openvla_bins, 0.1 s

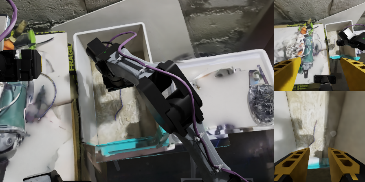R -51 -24 975, 10 24 97, 97 -23 -4, 40. L -279 -61 613, -1 -12 99, 100 -1 0, 93. Camera 852, -1 -35 -94

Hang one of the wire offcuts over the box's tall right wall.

123 129 136 127 129 129 107 128 128 128 128 128 128 255
